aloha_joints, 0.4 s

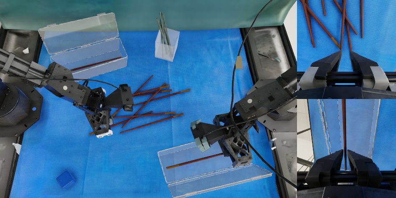R joints 27 -7 44 20 48 5, -173 -240 87, -27 -2 -96, 95 17 -27, 4. L joints -11 5 38 8 36 -27, -46 128 48, 5 -20 -98, -98 -20 -1, 17. Camera -316 4 798, 42 -2 -91, -2 -100 1
[-0.185, 0.090, 0.665, 0.133, 0.630, -0.478, 0.31, 0.475, -0.123, 0.774, 0.344, 0.843, 0.082, 0.07]

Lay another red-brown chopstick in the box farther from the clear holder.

[-0.103, 0.176, 0.537, 0.053, 0.681, -0.227, 0.32, 0.492, 0.011, 0.836, 0.394, 0.696, 0.021, 0.00]
